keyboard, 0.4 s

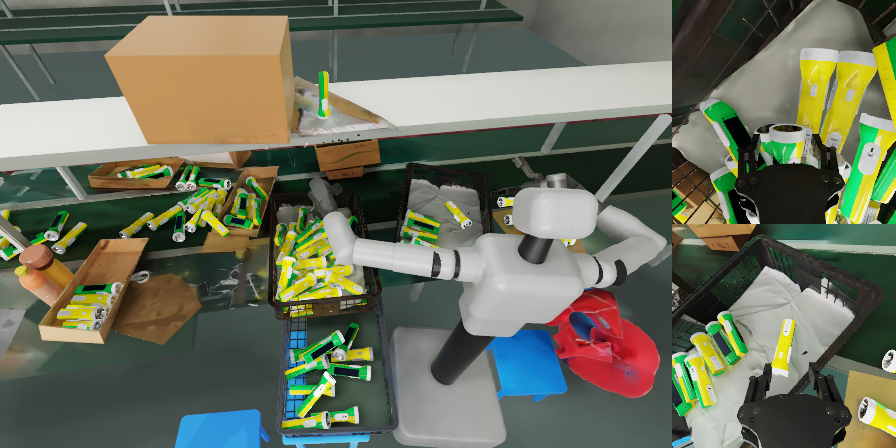R 707 976 1072, -51 67 55, 83 21 51, 50. L -63 1110 1026, -3 95 30, 77 21 -60, 69. Camera 1195, 1 74 67, 100 -1 0

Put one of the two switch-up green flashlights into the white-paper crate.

L> a2 f9
